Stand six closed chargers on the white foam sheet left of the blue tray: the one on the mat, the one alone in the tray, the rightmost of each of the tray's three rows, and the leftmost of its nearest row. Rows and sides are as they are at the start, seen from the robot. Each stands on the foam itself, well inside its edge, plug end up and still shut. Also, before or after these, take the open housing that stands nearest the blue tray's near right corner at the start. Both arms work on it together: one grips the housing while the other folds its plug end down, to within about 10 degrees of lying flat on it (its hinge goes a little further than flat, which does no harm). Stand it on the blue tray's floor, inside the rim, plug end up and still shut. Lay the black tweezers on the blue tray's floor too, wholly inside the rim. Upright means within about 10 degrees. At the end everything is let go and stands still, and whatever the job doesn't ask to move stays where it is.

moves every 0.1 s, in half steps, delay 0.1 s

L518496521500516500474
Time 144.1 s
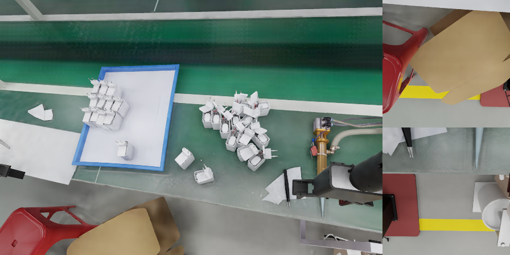C564 R550665271497600501598503482087e567633220 L326661295500600503599501484086e293633261

R497500496 L535494538500532500474
R497502496 L556488563502548502481e491444548
L570484581502562502500e499428559
L569482587501564504505
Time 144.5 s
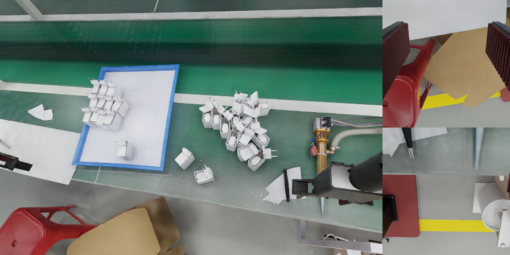C564 R550665271497600501598503482087e567633220 L336659307500600504586502449057e295625269

L573482588501562504500
L577484588502564502500
L577482588502564500500
L575482586502562502500
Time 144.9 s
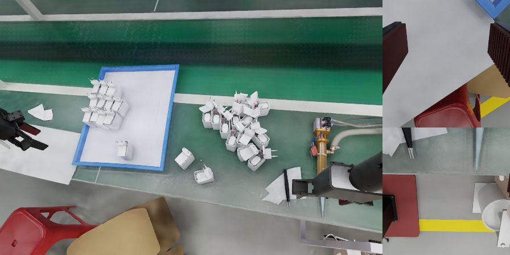C564 R550665271497600501598503482087e567633220 L350656323499600505555504417058e302614279

L577482588502562502500
L579484587500562502500
L579484587500562502500
L568492573502554502500
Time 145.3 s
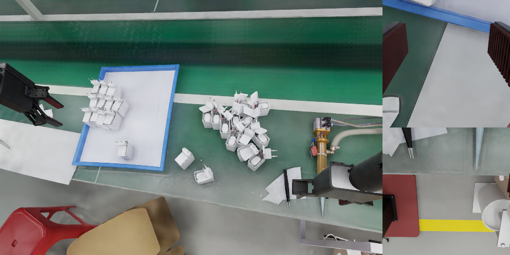C564 R550665271498600501598503482087e567633220 L365652341499600506507506400058e316601287

L558502561502548500500
L535528536500526500500
L517548517
L507536505
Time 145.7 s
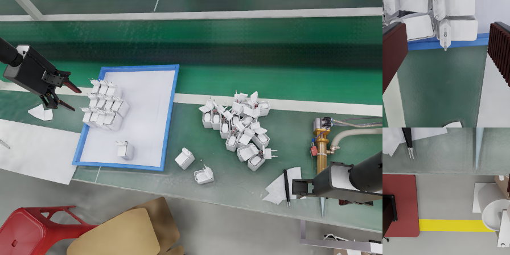C564 R550665271498600501598503482087e567633220 L375655353501600507479507402058e327593289

L504516499
L504506497
L502506498
L502506498
L502506498
L502504500
L502504500
L502506498
L502506498
L502506498
L502504500
L502504500
L504506497
L502506498
L502506498
L502504498
L502504498
L502506500
L502506500
L502506498
L502504498
L502504498
L502506500
L502506500
L489526504500498498493
L474546511500498498493
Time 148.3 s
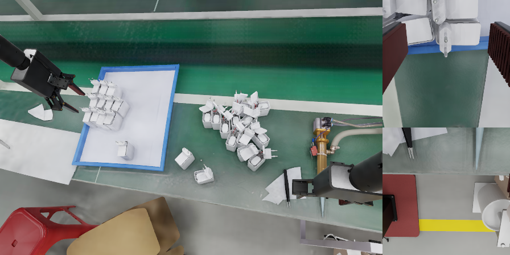C564 R550665271498600501598503482087e567633220 L374658353501600507479507402057e327595289

L472564511498498500486
L481572510498498500486
L492558503500500500486
L498544498500500498486
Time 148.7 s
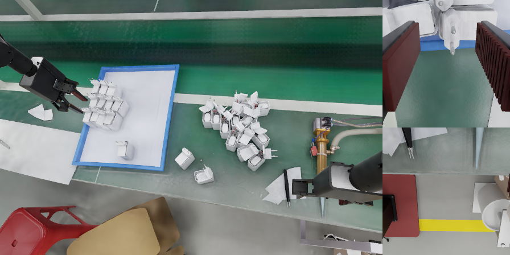C564 R550665271498600501598503482087e567633220 L369670356500600506480506402035e324599288

L500524498500498498486
L502512498500498500486
L504506497500500500486
L502504498498500498489
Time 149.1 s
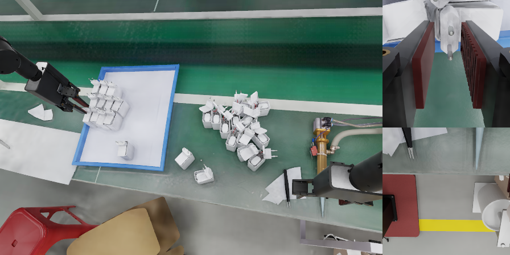C564 R550665271498600501598503482087e567633220 L369672356500600507480506402014e324601287

L502504498498500498491
L502504498500498500492
L504506497500498500495
L502506498500500498495
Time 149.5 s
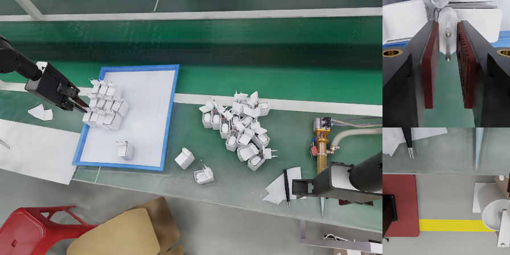C564 R550665271498600501598503482087e567633220 L369672356500600506480506402012e322602287

L500504490511500496490
L499500482523500494490
L494502477528502495490
L493502475530500495490
